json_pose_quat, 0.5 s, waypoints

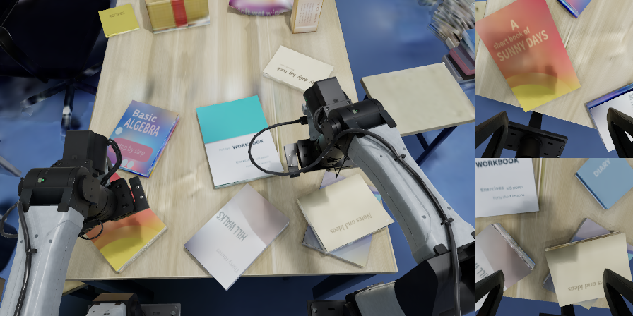R 300 -161 177, 21 4 -98, 14 -99 -1, 98. L 203 256 180, 21 3 -98, 37 -93 5, 98. Camera -35 9 842, 47 0 -88, -2 -100 -1
{"right": {"position": [0.300, -0.161, 0.177], "rotation": [0.014, -0.992, -0.071, -0.105], "gripper": 0.098}, "left": {"position": [0.203, 0.256, 0.180], "rotation": [0.005, 0.976, 0.190, 0.108], "gripper": 0.098}}

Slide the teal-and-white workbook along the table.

{"right": {"position": [0.311, -0.052, 0.070], "rotation": [0.005, -0.994, -0.107, -0.017]}, "left": {"position": [0.148, 0.224, 0.084], "rotation": [0.001, 0.936, 0.352, 0.020]}}
